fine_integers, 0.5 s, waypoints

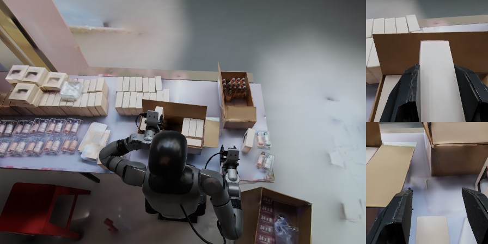R 200 -242 123, 96 0 -29, 0 -100 0, 50. L 310 107 195, 93 -7 -35, -8 -100 0, 33. Camera -167 -37 1058, 46 2 -89, 7 -100 1
20035,-24161,12271,25234,41,18674,4970,30967,10651,19518,25426,-947,17666,3336

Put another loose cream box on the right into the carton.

19735,-23698,12010,25475,43,18521,4958,31393,10964,20349,25194,-822,18055,0
